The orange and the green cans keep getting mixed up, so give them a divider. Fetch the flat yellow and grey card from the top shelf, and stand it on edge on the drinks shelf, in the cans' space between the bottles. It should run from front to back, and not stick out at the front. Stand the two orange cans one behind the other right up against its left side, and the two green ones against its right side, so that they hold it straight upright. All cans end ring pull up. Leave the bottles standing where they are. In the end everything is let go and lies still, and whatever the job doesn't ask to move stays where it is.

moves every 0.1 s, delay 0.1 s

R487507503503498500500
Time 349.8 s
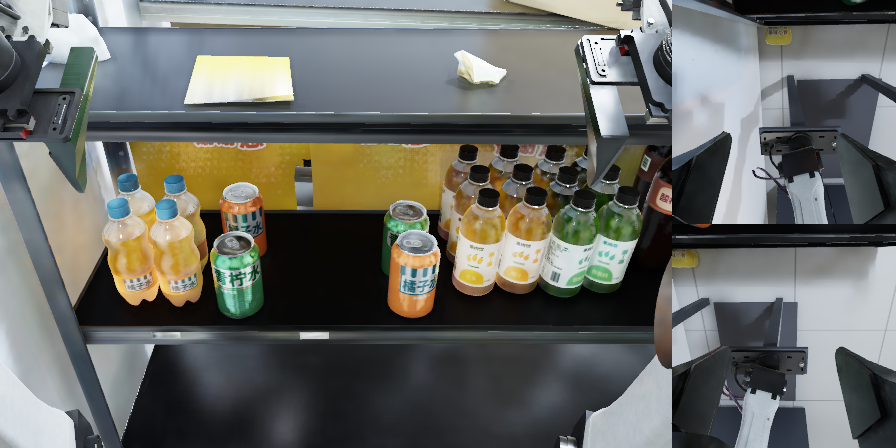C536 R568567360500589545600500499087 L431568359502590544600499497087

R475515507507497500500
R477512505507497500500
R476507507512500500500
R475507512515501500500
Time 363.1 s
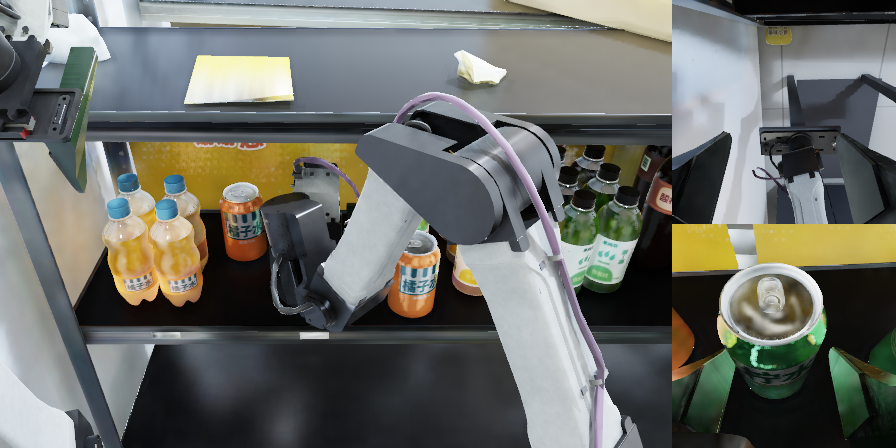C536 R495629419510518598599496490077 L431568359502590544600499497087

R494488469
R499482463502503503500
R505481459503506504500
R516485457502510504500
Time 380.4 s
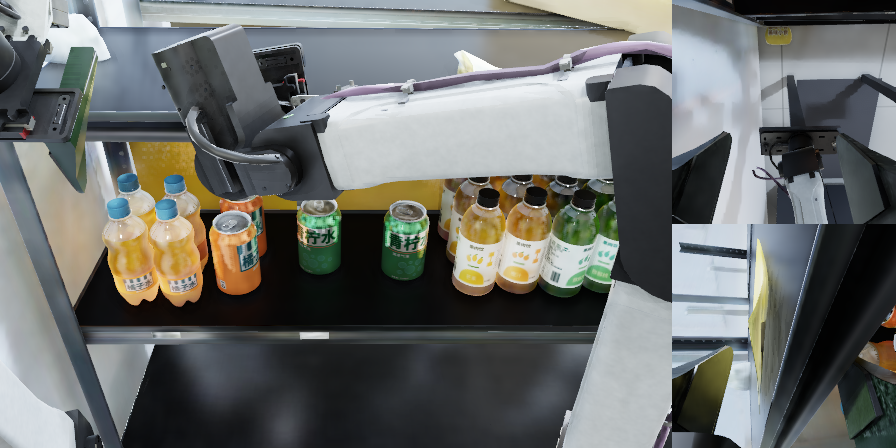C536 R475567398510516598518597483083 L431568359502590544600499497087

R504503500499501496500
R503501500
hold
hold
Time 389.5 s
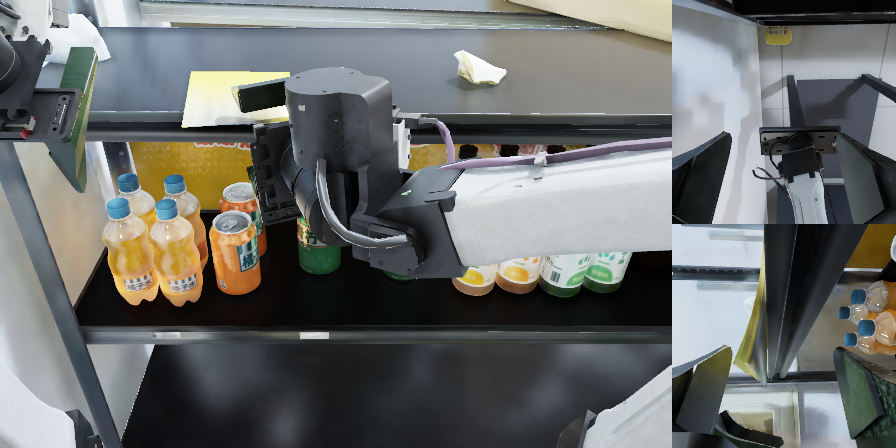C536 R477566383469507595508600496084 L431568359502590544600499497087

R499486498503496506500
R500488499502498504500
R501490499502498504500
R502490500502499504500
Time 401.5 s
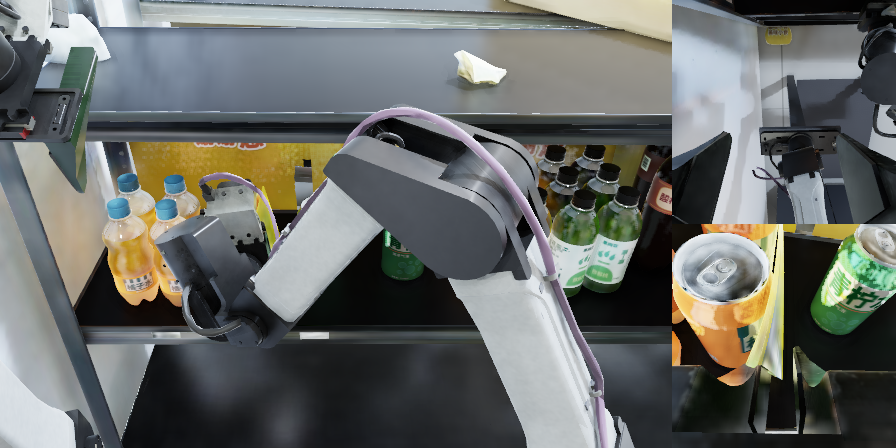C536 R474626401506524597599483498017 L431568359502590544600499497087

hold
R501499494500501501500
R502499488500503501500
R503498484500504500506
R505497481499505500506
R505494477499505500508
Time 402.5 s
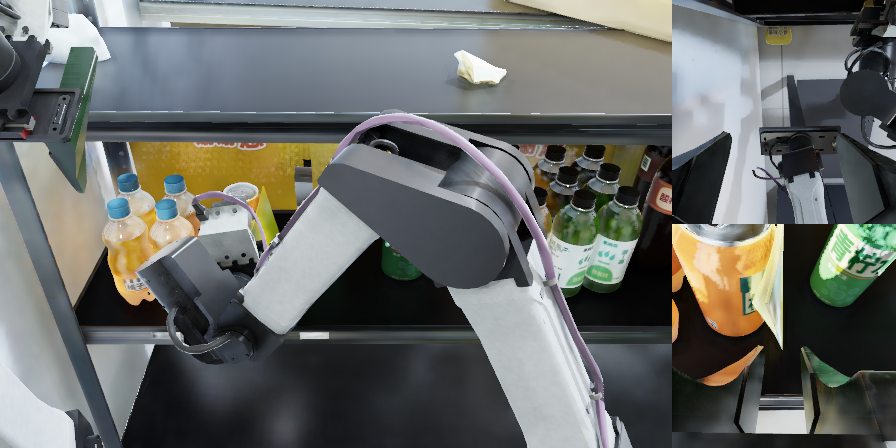C536 R474629394508527596598481497031 L431568359502590544600499497087

R538478487496488508500
R537483503497480509500
R528481518500476511500
R519481527504472512500
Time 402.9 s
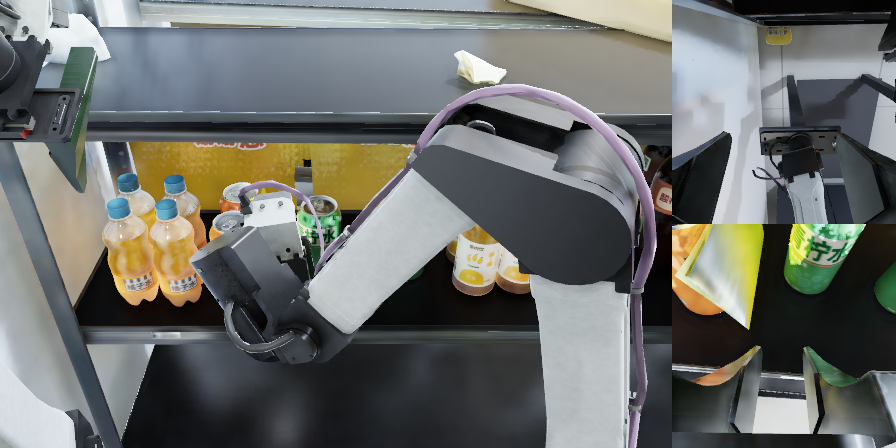C536 R486625390498533594599486507034 L431568359502590544600499497087

R513481528508468512500
R501480518508473510500
R496477514510472510500
R493475512511471511500
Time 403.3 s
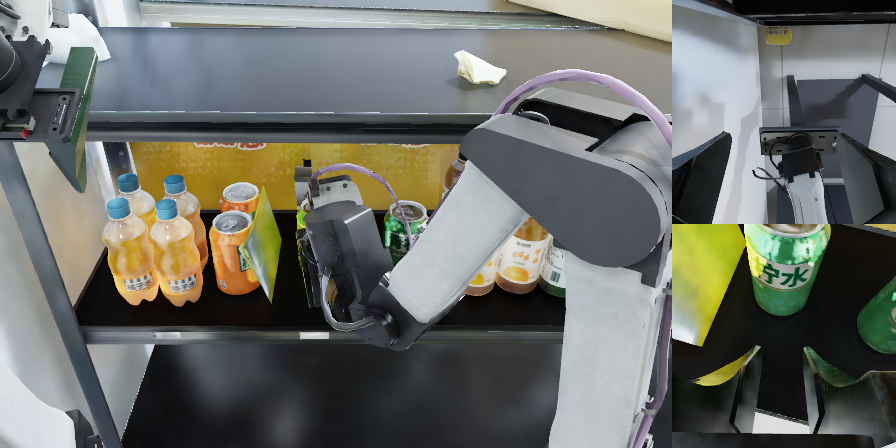C536 R497627400479533592596492525034 L431568359502590544600499497087

R494479507510475509500
R501483507509479508500
R497488502508480507500
R499494500506481505500
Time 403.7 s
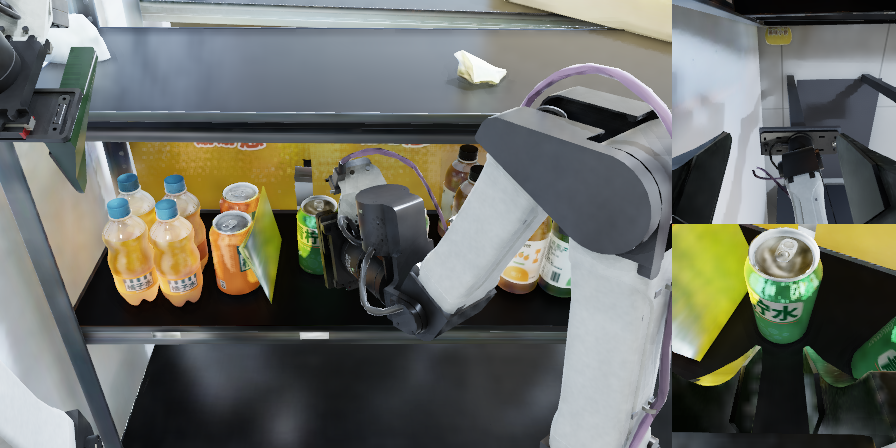C536 R498623406460525588591498542034 L431568359502590544600499497087

R500497498504486504500
R499495496504488503500
R498495495503490503500
R502497496503492503500
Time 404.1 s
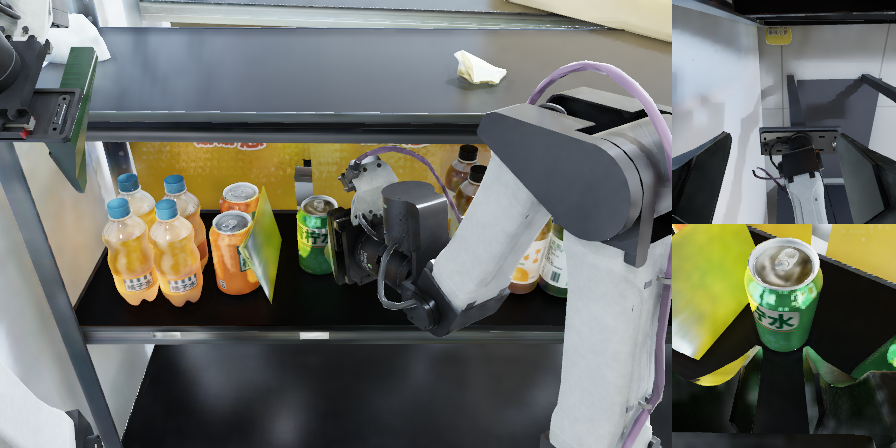C536 R499623408450522584586499551034 L431568359502590544600499497087

R504498498502494502500
R504499498502494502500
R504498498503495502500
R502497497503495502500
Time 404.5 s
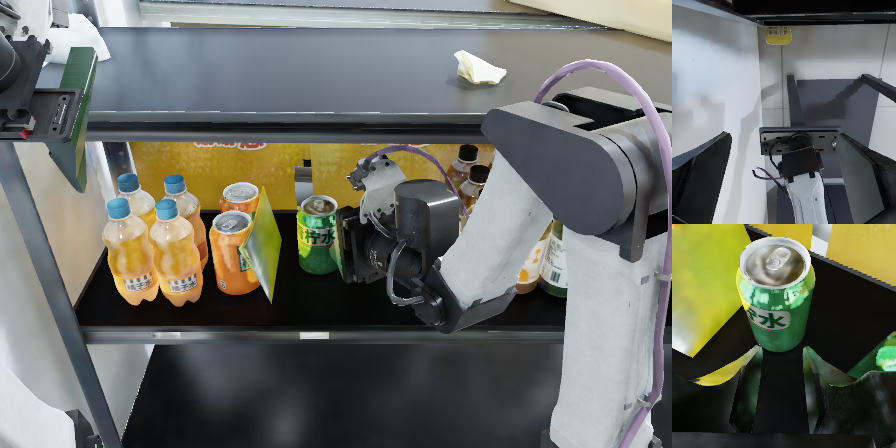C536 R501624409447522582584500554034 L431568359502590544600499497087

R499495496503496502500
R498494495503496502500
R498494495503497502500
R498494495503497502500
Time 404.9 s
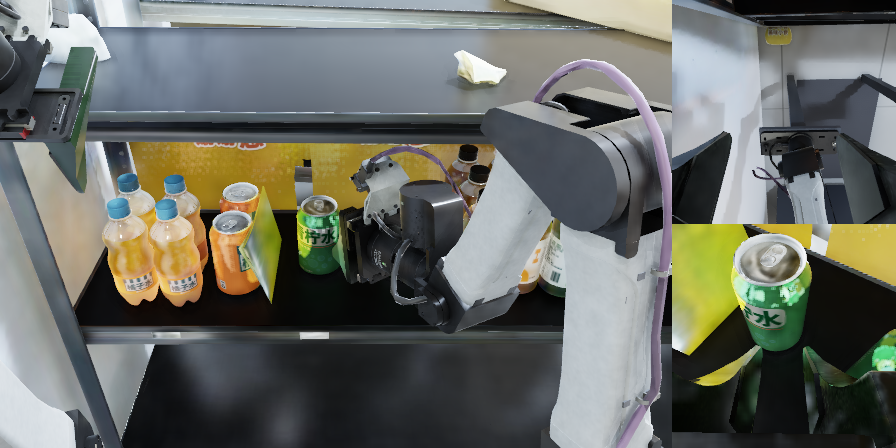C536 R502624410446521582584500555034 L431568359502590544600499497087

R499495495502497502500
R500497495
R500498496
R500498497
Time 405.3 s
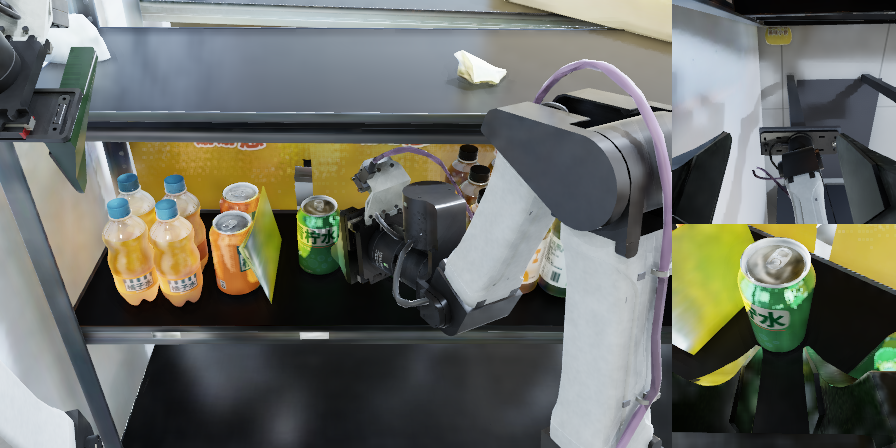C536 R502623409444520581582500557034 L431568359502590544600499497087

R500497499
R500497499
R500497500
R500497500
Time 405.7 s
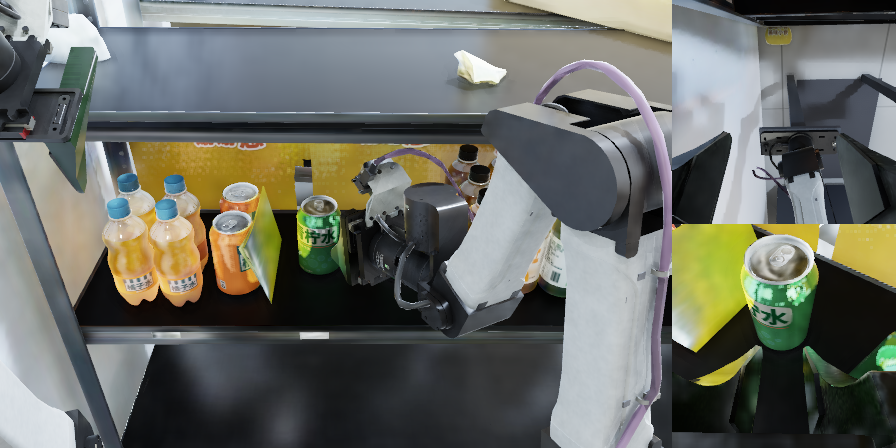C536 R501623408443519580582501558034 L431568359502590544600499497087

R500497500
R500497500
R500497500
R500497500
R500497500
R500497501
R500499500
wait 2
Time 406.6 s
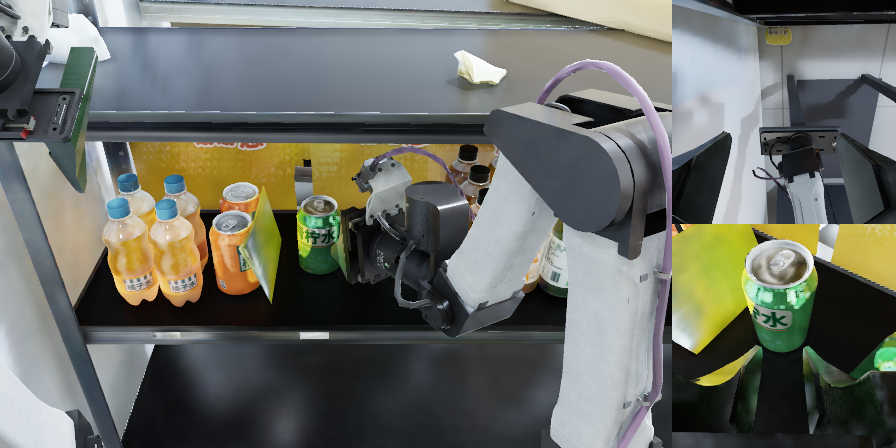C536 R501623408443519580582500558034 L431568359502590544600499497087

hold
R497509504
R494518507
R490524512
R487530515
R483517520501499500500
R480504523503497502500
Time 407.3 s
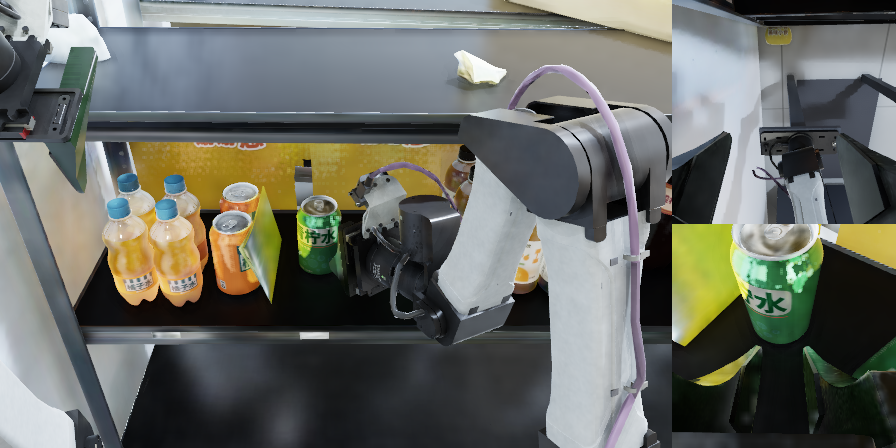C536 R501630410444522580582501558034 L431568359502590544600499497087

R479498523504496502500
R479501521502495501500
R479507516500494500500
R478508515499493499500
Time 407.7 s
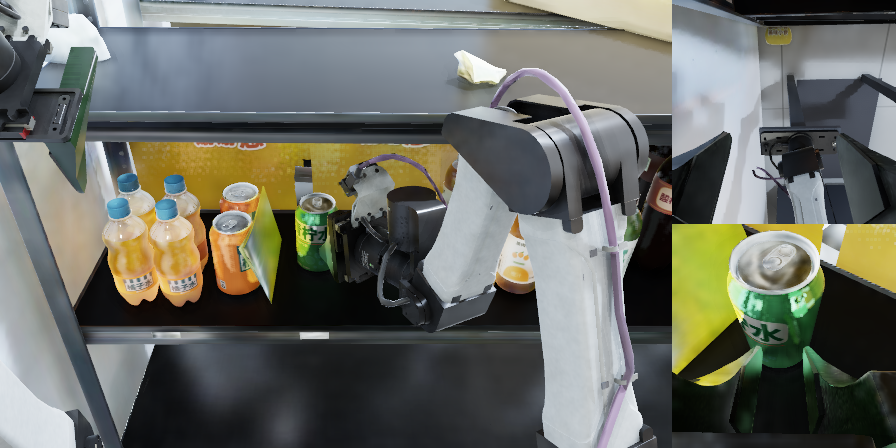C536 R497628417442518580581500559034 L431568359502590544600499497087

R478510512499492499500
R478512509498492499500
R482514505498493498500
R482515503498493498500
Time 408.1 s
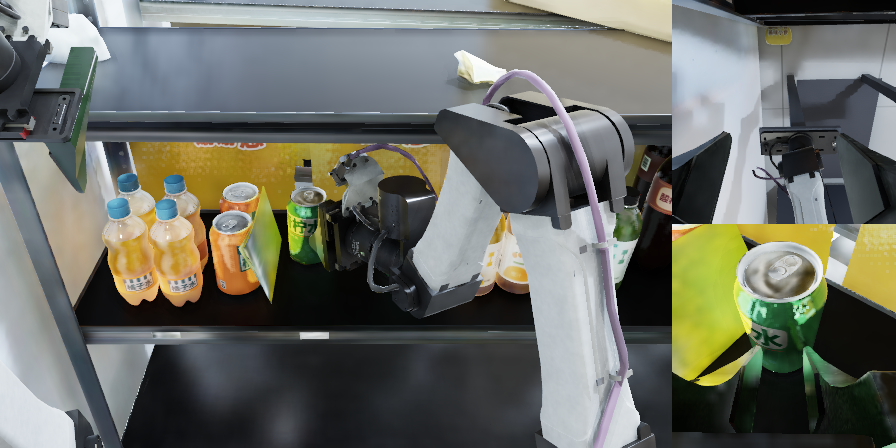C536 R493627421439516578579501562034 L431568359502590544600499497087

R482515501497492498500
R481515501497492498500
R481515500497492498500
R480516500497492498500
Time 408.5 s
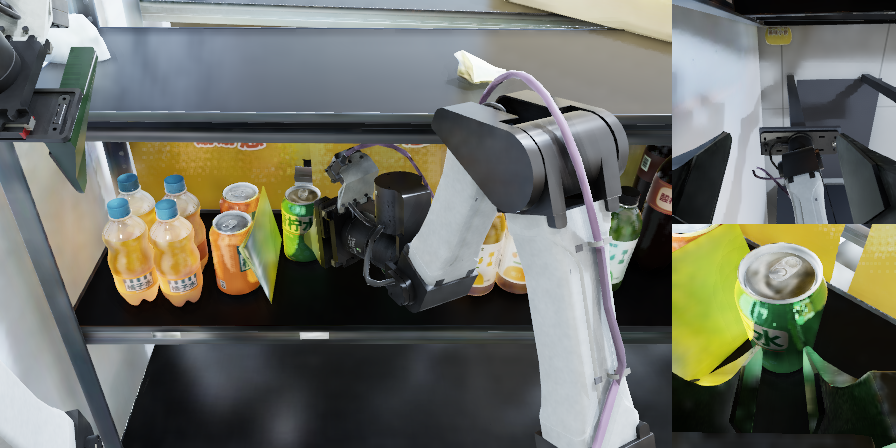C536 R491627422437516576577501564034 L431568359502590544600499497087

R480516500497492498500
R482516499497492498500
R484516497497493498500
R486516497497494498500
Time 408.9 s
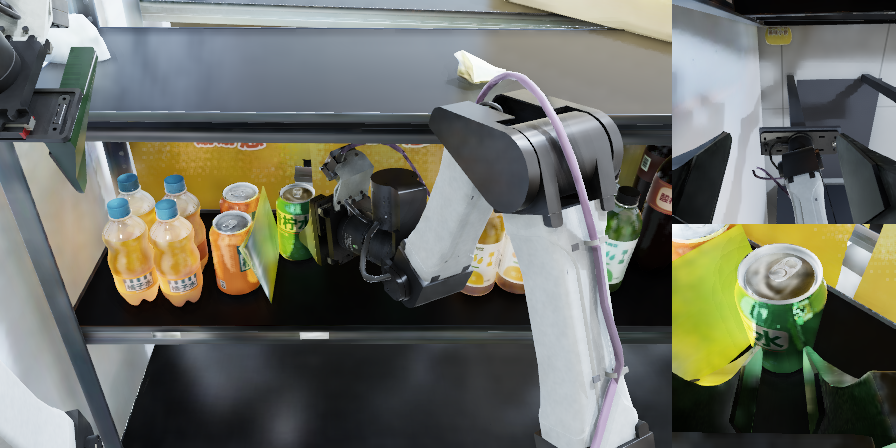C536 R489627423435515574575501566034 L431568359502590544600499497087

R487516497497495498500
R487516497497495498500
R487516497497495498500
R489516496497495498500
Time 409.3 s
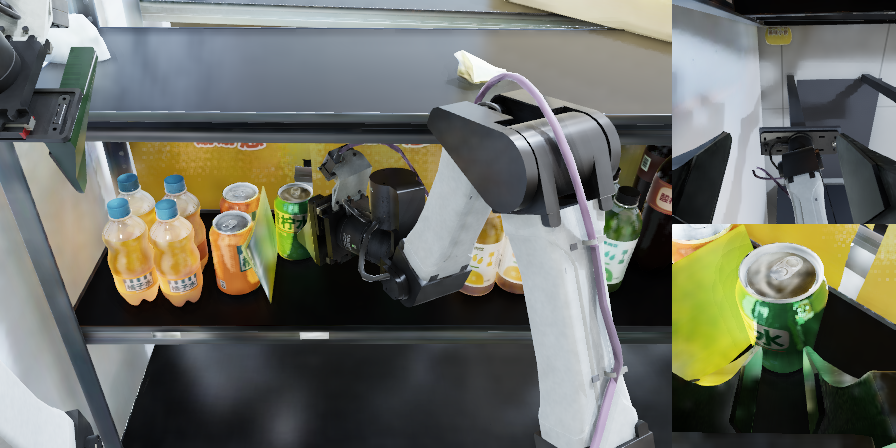C536 R488627423434515573574501567034 L431568359502590544600499497087

R493514495497497498500
R498509497498499498500
hold
R503497504
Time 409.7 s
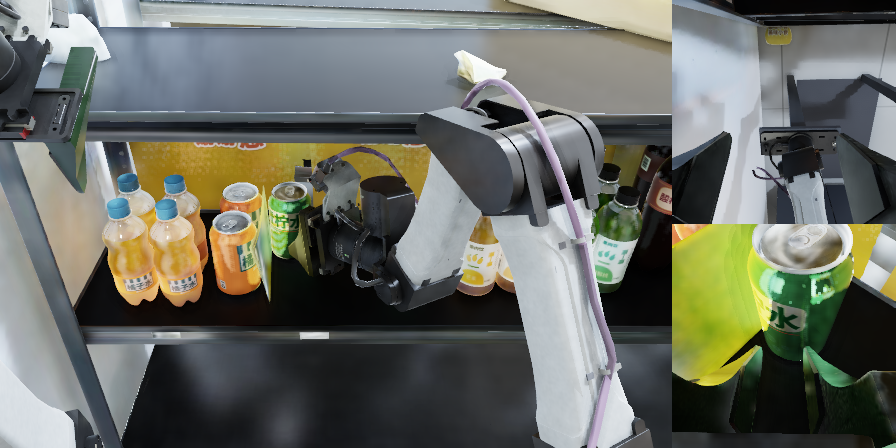C536 R485632421431519569571502570034 L431568359502590544600499497087

R503496504
R503496504
R503496503
R503497503
R502496503
R502496503
R502496503
R502497502
R501497502
R500497502
R500497501
R500497502
R500497502
R501497502
R500498501
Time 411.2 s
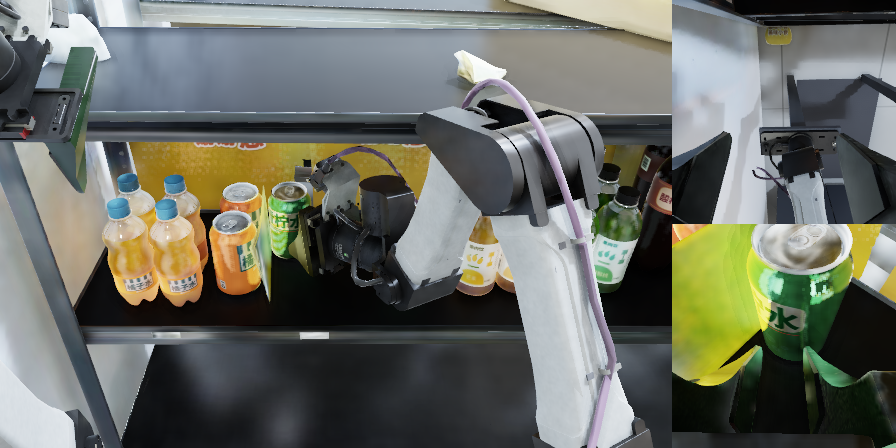C536 R485632421431519570571501570034 L431568359502590544600499497087

hold
R500498500
R499498500
R497498500
R495498500
R495498500
R495500499
R495501498
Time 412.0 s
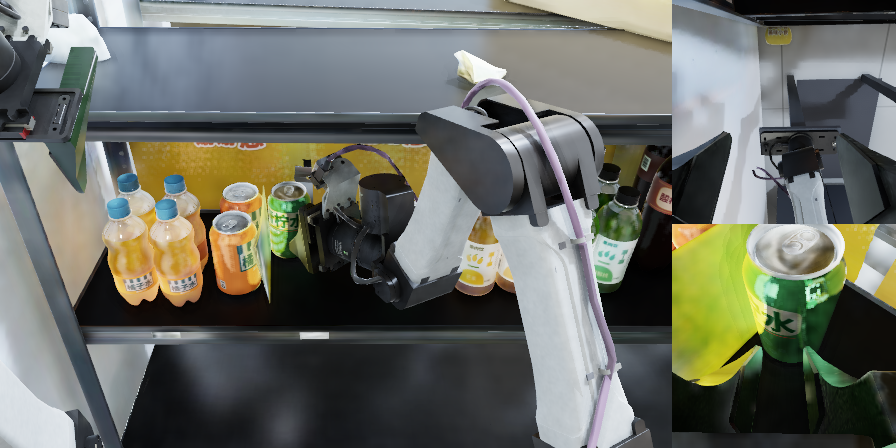C536 R485631422432519571572500569034 L431568359502590544600499497087

R495501497
R495501496
R495502496
R495502496
R496501497
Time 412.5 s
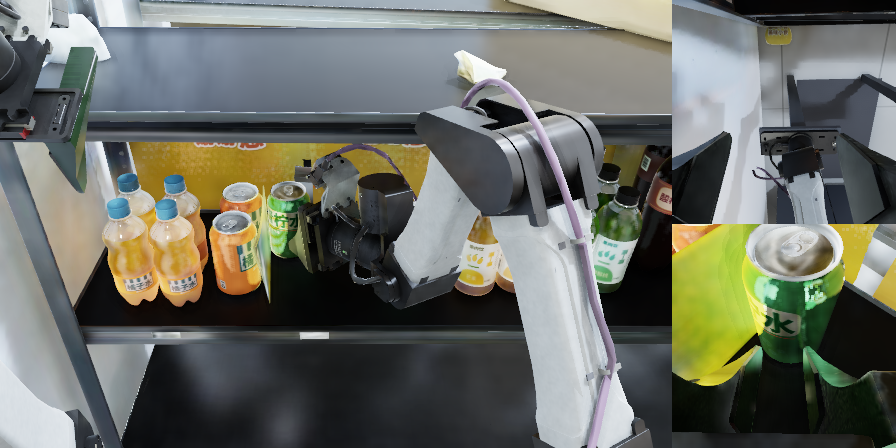C536 R485631423432519571572500569034 L431568359502590544600499497087

R497501497
R498501498
R499502499
hold
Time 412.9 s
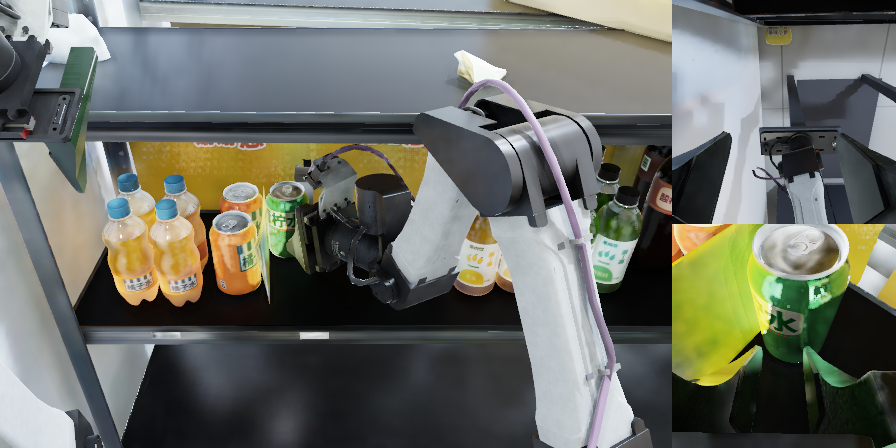C536 R484631422432519571572500569034 L431568359502590544600499497087

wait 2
R507498491500502500500
R514494483500504500500
R521492476499510500500
R527485474501517501500
R527480482503523502506
R528482488504528502506
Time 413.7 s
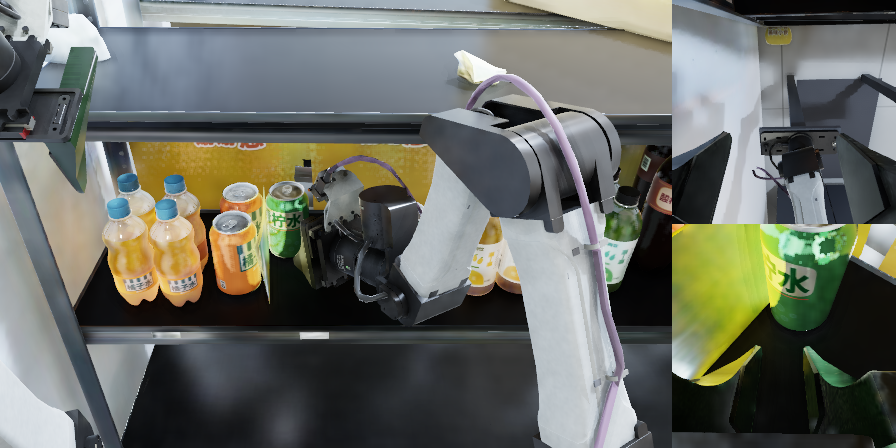C536 R488631414437522574576500565035 L431568359502590544600499497087

R531487492503531502508
R535490491502533502505
R539489490502535502509
R542488488503535503507
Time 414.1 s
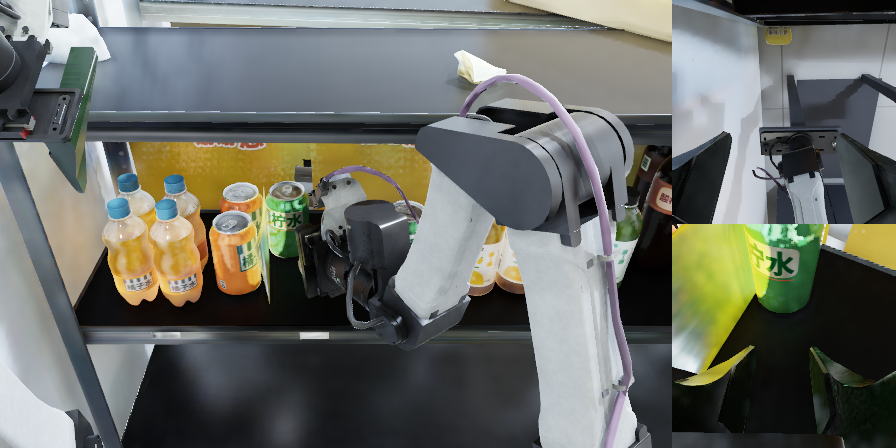C536 R492630410456522587589498545045 L431568359502590544600499497087

R547487485503536503513
R551489482502536502510
R556489485502534502522
R557492488501530501517
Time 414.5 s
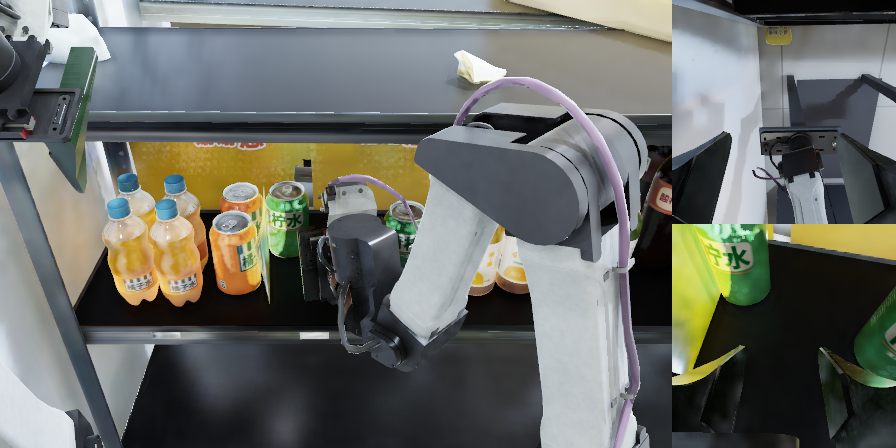C536 R500626405482518597598498519062 L431568359502590544600499497087

R556499489499525500510
R548503489498520499500
R542505493497517498509
R536505496497514498509
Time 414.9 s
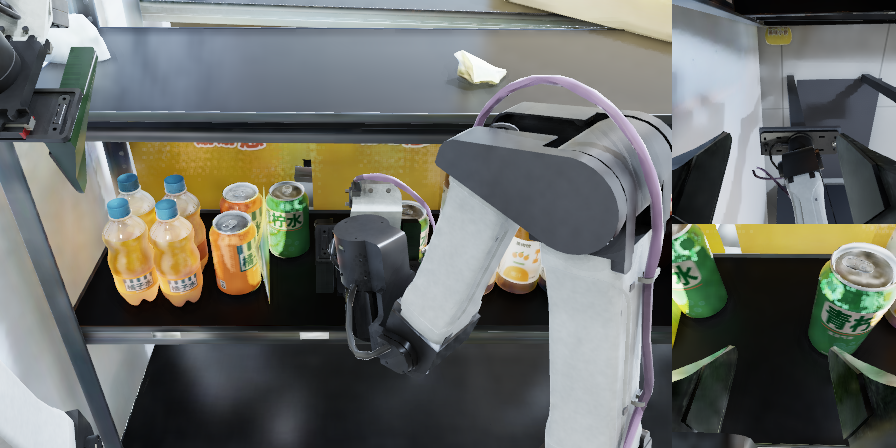C536 R510623403501515599600499499077 L431568359502590544600499497087

R534505497497512498506
R533505498497511498500
R531504497498510498500
R529505497498510498500
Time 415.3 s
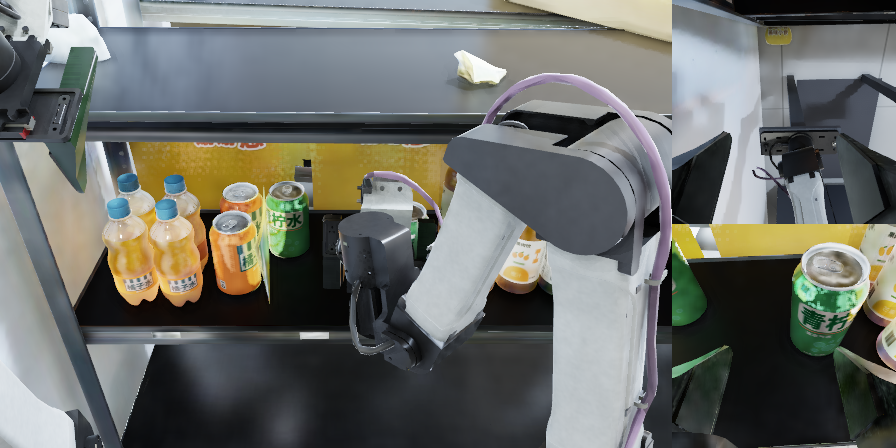C536 R514623404508516598600499492084 L431568359502590544600499497087

R529505497497509498500
R528505497497509499500
R525505496497508499500
R521505494498507498500
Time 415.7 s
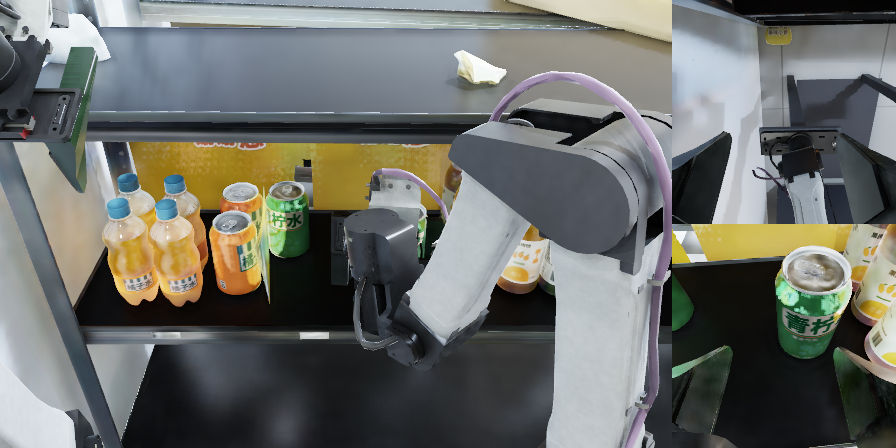C536 R517622405512516598599499488084 L431568359502590544600499497087

R519505494498506498500
R519505494498506498500
R518505494498505498500
R516504495498504499500
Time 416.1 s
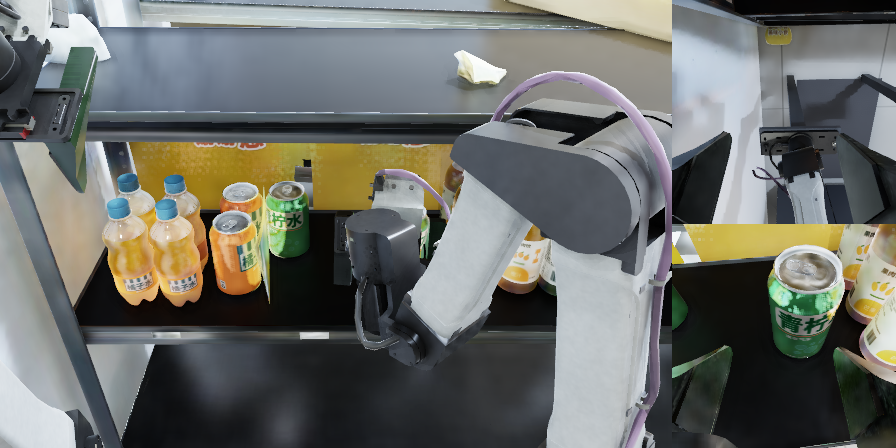C536 R519623404514516598599499486084 L431568359502590544600499497087

R511503497498503499500
R505502498
R502502499
hold
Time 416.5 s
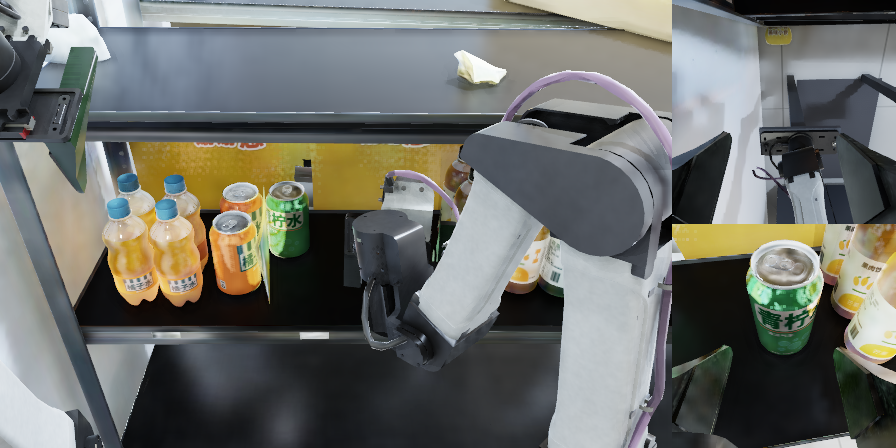C536 R522623403517517597598498483084 L431568359502590544600499497087

hold
hold
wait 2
R501503509
R502507518
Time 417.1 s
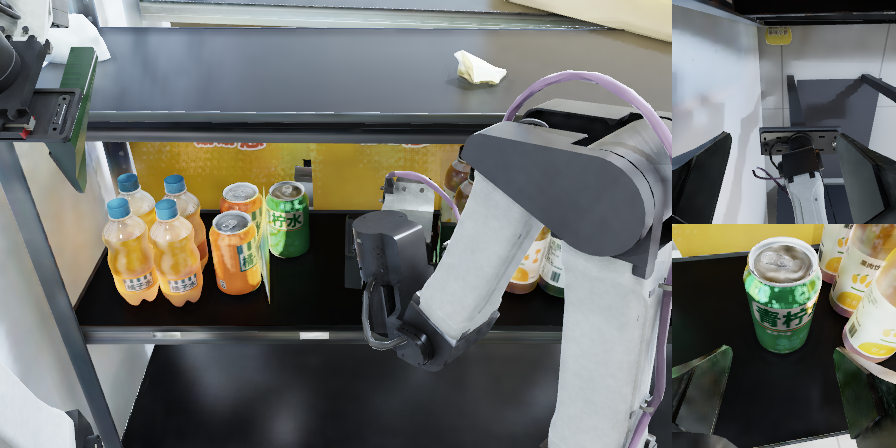C536 R523624403518518597598497482084 L431568359502590544600499497087

R502508525
R495509528501497500500
R489504528502495501500
R487500523503494501500
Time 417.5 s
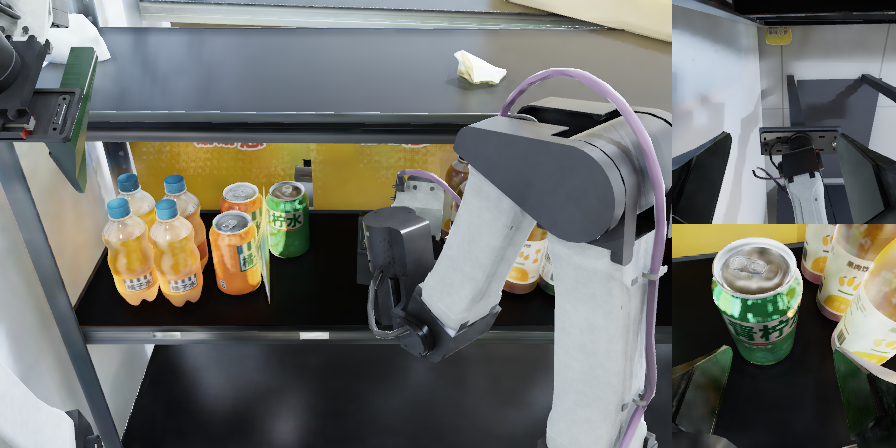C536 R527627408522520595597496478084 L431568359502590544600499497087

R488499521503495501500
R488500519502495501500
R489501519502495500500
R490501518502495500500
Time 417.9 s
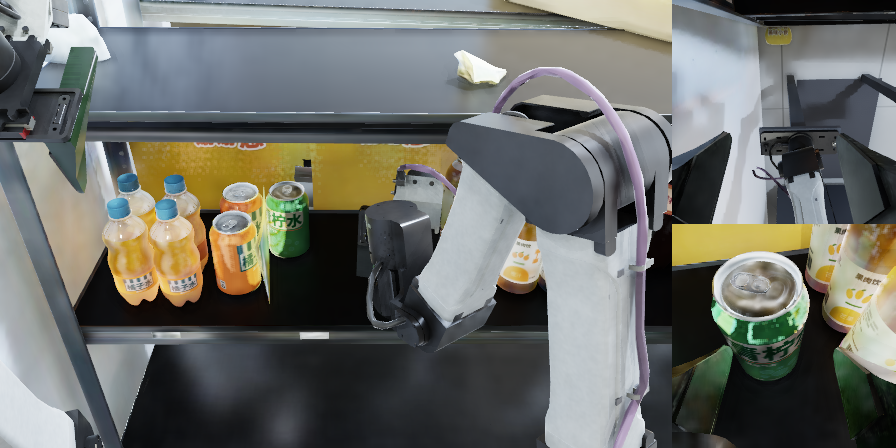C536 R527627412522519596598498478084 L431568359502590544600499497087

R490502518502495500500
R490502518502496500500
R491501516502496500500
R491501513502496499500
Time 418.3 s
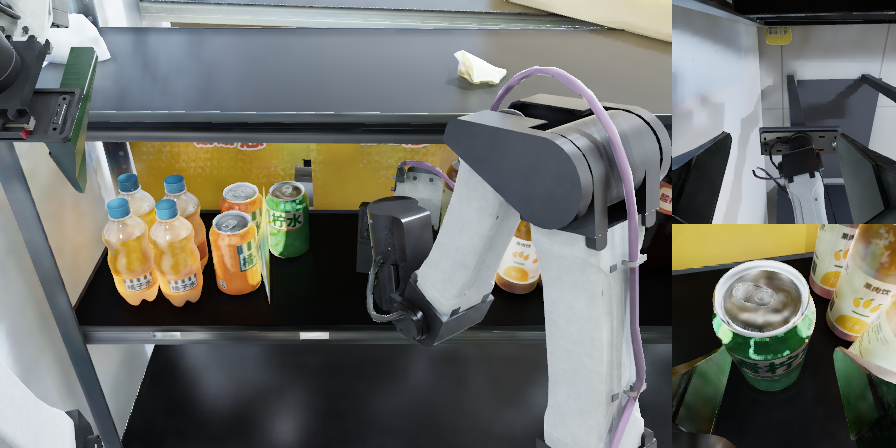C536 R527627415521519596598498479085 L431568359502590544600499497087

R490500510502496499500
R490500510502496499500
R490500510502496500500
R490500510502496500500
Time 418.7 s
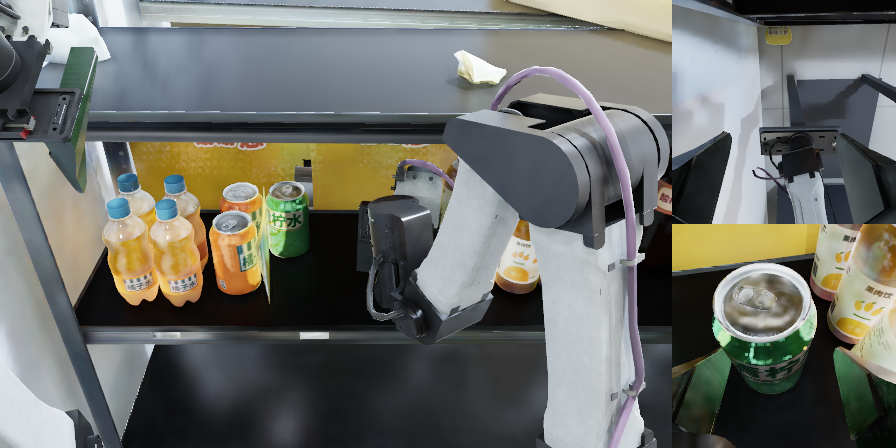C536 R527628415520519596598498480085 L431568359502590544600499497087

R492500508501497500500
R494499505
R497498502
hold
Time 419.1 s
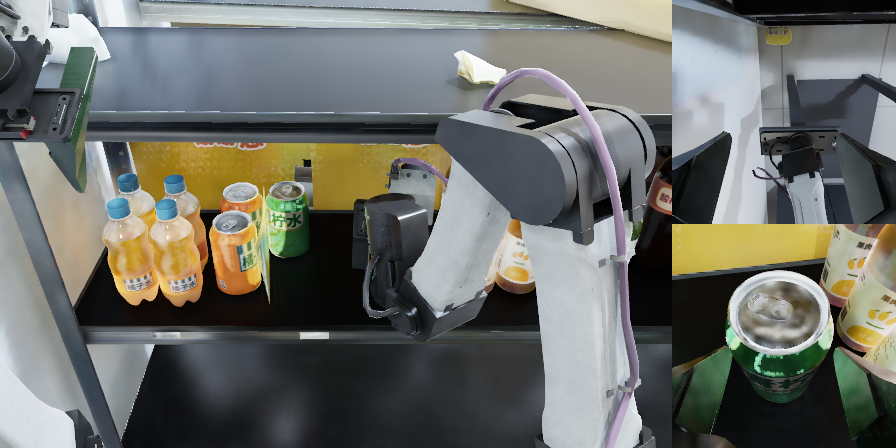C536 R525628417518518597598498482085 L431568359502590544600499497087

hold
hold
hold
R500501500500500500467
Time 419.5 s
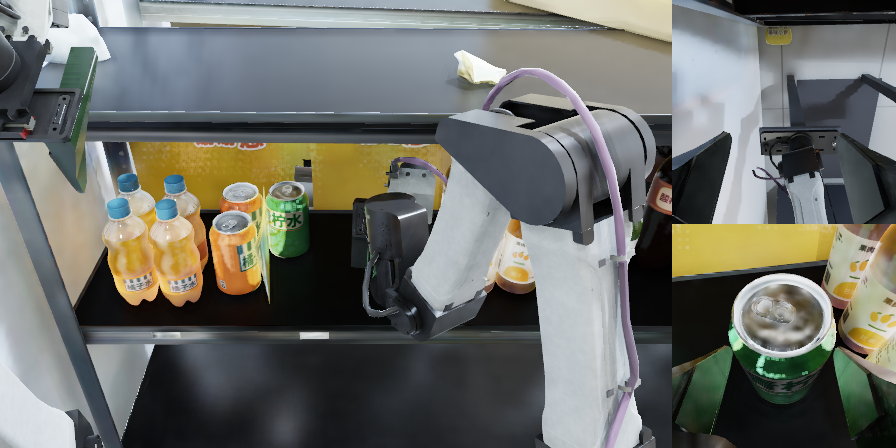C536 R525627418518518597598498483085 L431568359502590544600499497087

R500501500500500500467
R500501500500500500480
R500501500500500500488
R500501500500500500487
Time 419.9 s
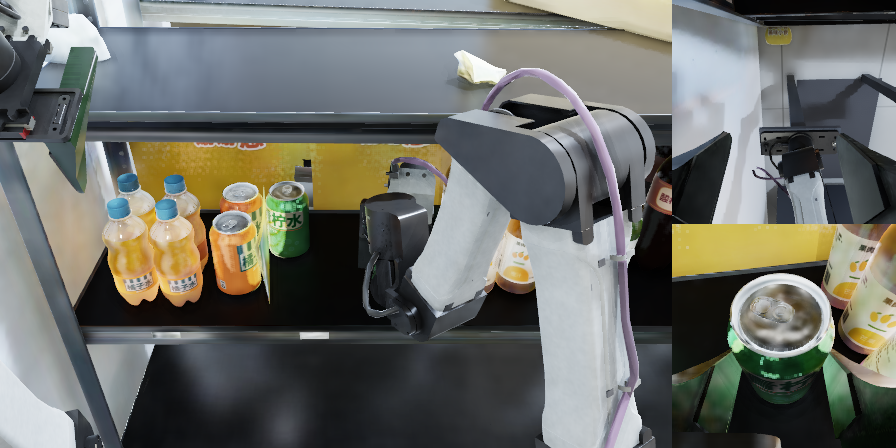C536 R525627418518518597598498482065 L431568359502590544600499497087

R500501499500500500487
R493493498500495500490
R485485497500491500490
R475486492500483500490
R467487487500476500490
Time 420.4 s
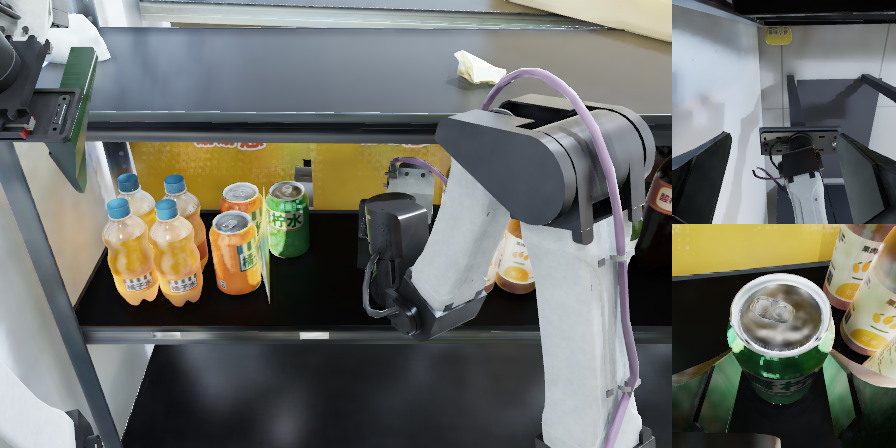C536 R524627418515518597599498485065 L431568359502590544600499497087

R465487485501473501490
R463488483502470501490
R462488483502469502490
R462488483502468502490
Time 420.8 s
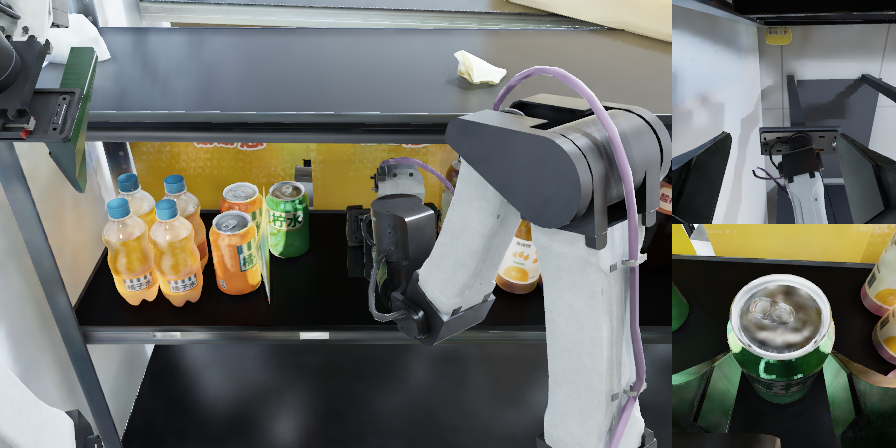C536 R516627415493520598600497507065 L431568359502590544600499497087

R462489482502468502490
R464489482501468502490
R464489482501468501490
R464490481501468501490
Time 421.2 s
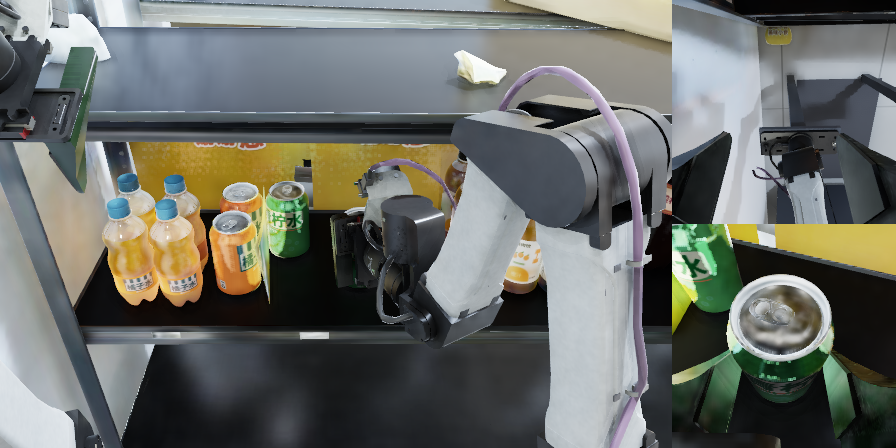C536 R507627413467521592594499534065 L431568359502590544600499497087

R464490481501468502490
R464491482501467502490
R463491485500468502490
R463491487500469502490
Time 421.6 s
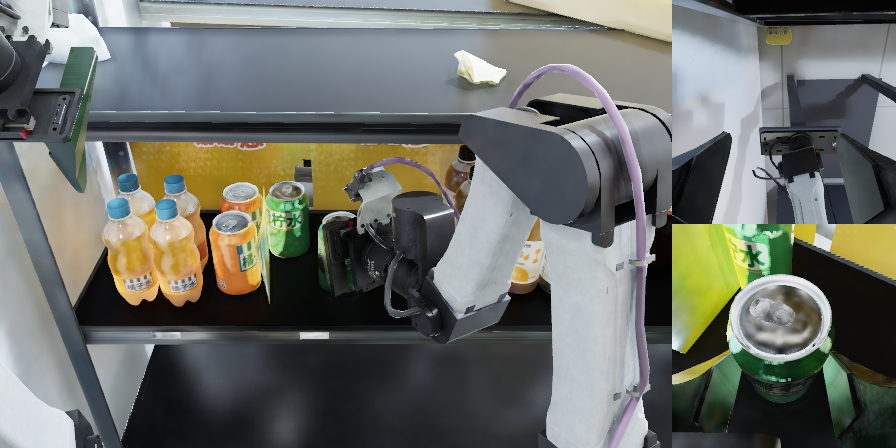C536 R499627409444521580582499558065 L431568359502590544600499497087

R464491490501472502490
R467491492501475502490
R471490494502478502490
R474490496502481502490
